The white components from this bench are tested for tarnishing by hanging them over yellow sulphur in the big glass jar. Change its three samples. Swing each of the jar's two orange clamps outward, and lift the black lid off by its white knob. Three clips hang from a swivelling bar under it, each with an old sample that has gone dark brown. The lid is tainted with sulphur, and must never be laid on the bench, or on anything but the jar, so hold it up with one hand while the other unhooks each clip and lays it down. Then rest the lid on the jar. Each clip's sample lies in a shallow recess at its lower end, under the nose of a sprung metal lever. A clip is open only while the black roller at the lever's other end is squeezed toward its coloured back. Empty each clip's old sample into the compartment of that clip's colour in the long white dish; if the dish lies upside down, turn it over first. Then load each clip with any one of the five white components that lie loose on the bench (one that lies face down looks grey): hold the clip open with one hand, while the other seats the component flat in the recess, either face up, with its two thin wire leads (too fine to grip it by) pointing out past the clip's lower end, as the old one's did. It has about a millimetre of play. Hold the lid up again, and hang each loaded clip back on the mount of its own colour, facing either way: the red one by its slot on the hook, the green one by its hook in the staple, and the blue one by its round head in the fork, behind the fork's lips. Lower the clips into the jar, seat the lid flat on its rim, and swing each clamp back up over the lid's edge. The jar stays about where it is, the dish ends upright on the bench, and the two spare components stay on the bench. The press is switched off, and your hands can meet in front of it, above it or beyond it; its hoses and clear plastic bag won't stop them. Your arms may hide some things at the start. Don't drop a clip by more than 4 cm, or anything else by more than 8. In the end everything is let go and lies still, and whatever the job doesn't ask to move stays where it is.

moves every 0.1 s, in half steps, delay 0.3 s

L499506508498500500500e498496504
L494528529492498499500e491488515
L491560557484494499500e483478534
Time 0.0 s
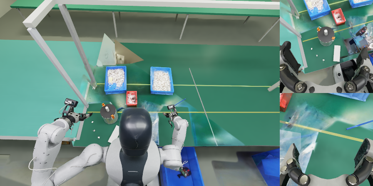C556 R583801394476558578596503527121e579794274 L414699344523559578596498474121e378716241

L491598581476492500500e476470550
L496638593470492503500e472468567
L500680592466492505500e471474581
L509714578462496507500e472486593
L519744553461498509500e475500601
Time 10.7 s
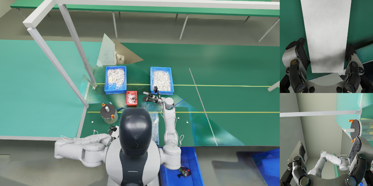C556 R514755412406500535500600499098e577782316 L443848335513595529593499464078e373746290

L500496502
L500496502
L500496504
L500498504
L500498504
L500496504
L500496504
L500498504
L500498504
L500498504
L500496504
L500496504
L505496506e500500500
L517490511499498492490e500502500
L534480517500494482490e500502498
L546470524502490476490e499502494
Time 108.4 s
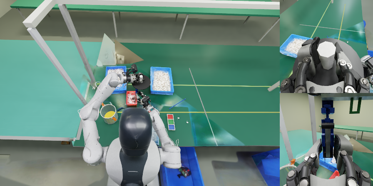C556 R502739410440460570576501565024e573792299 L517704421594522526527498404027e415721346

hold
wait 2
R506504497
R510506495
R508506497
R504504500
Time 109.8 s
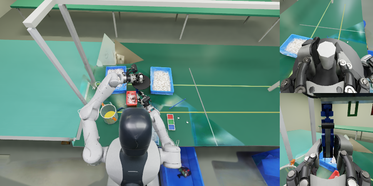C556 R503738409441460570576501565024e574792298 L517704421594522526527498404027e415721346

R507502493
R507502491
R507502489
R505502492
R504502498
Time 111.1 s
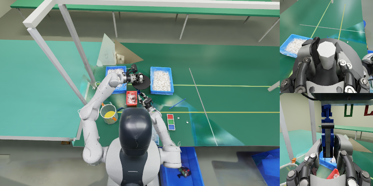C556 R506738406441460570576501565024e576792295 L517704421594522526527498404027e414720345

L402512531502460504490e415456449
L390526530500458502490e415460441
L386532526500458500490e424468440
L399532517500466500490e441478447
L434522508498480500490e465486465
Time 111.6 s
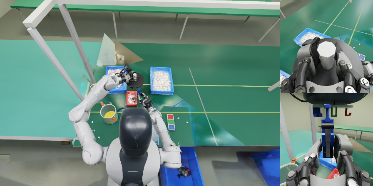C556 R506738406441460570576501565024e576792295 L501704428584522550552499414027e400713338

L474508502500492500490e487494485
L496498498
hold
hold
hold
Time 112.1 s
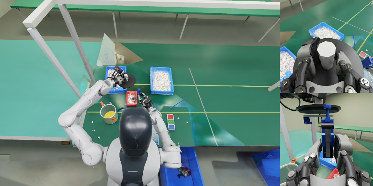C556 R506738406441460570576501565024e576792295 L484710431572522566568498427027e389709328

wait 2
L482516504500496500490e491504493
L440564507500488502490e472518474
L388630504498478502490e447536444
L346692483496472504490e430550416
L331722445494470505490e426550390
L337718404492472503490e433540373
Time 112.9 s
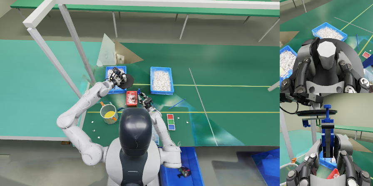C556 R506738406441460570576501565024e576792295 L476716432568520571572500431027e385711323

L360692372492478499490e446528368
L392652363494482497490e463514377
L425606378496484496490e479504399
L459562417498490498490e490498437
L487528463e498498474
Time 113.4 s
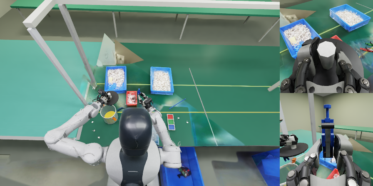C556 R506738406441460570576501565024e576792295 L438762413549522584586500450027e370720297

L499508490
hold
hold
hold
L502514498
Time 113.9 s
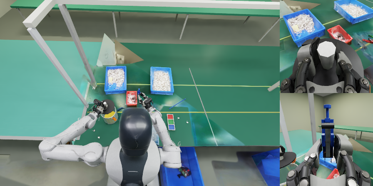C556 R506738406441460570576501565024e576792295 L430773400544522587589499455027e368721285

L500526498
L500536500
L500536500
L502534500
L502534498
L500534498
L500534498
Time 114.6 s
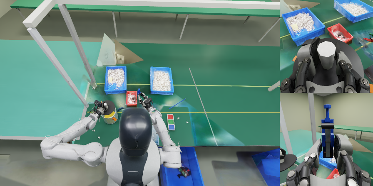C556 R506738406441460570576501565024e576792295 L430779399544522587589499455027e368722288

L500522500
L502520500
L500522500
L500526498
L500524500
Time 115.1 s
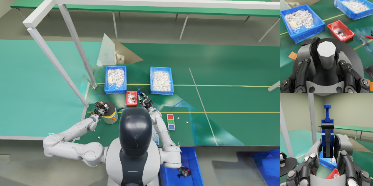C556 R506738406441460570576501565024e576792295 L430785399544522587589499455027e369723291

L502520500
L500520500
L500518500
L500516500
L500516498
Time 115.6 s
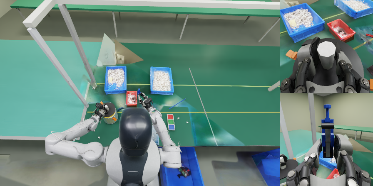C556 R506738406441460570576501565024e576792295 L430789399544522587589499455027e369725294

L500514500
L500514500
L500514500
L500514500
L500514500
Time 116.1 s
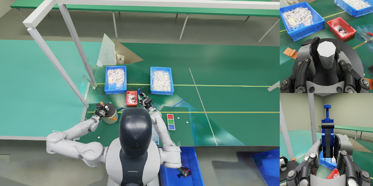C556 R506738406441460570576501565024e576792295 L430792399544522587589499455027e370726296

L500514500
L500514498
L500514498
L500514500
L500510500
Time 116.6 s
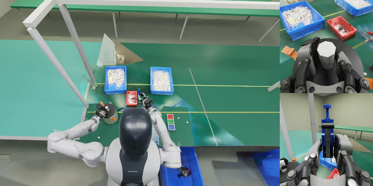C556 R506738406441460570576501565024e576792295 L430795399544522587589499455027e370727297

L500506500
hold
hold
hold
L500504500498500500540
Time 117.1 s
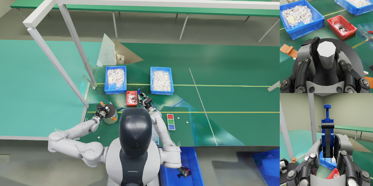C556 R506738406441460570576501565024e576792295 L430797399544522587589499455027e370728298

L502502500498500500540
L500502500498500500535
L500502500500500500515
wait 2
L500504498
L500504498
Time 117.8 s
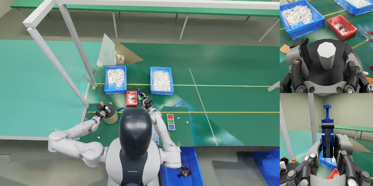C556 R506738406441460570576501565024e576792295 L430796399544522587589499455066e370727297

L500504498
L500504498
L500504498
hold
L495482494e495490484
L489438485e485472447
L484396477e481460417
L488402481e485466425
L495448490e495484462
L500486498
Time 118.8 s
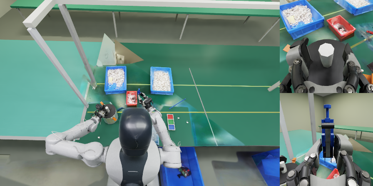C556 R506738406441460570576501565024e576792295 L429790397544524586589498455066e369725293

L502496500
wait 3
L498498498500504502500e500498496
L495498492501512508500e499496490
L485502487503518516500e499494484
L472510478502526522500e498492476
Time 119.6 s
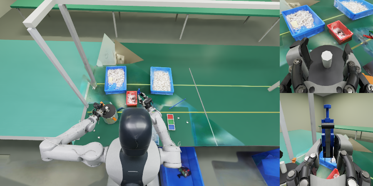C556 R506738406441460570576501565024e576792295 L428781395545523587589499454066e367721284

L461526465498530528500e499494470
L446542455493530535500e499500464
L437558441487530537500e500506460
L428564438485528535500e501514462
L428566436481524532500e501518468
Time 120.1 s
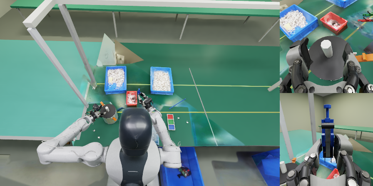C556 R506738406441460570576501565024e576792295 L424785387559533574574513435066e367720279

L432562440480518528500e502516474
L446548453484512521500e502514480
L465530471491506513500e501510488
L485510491e502506496
L496502498
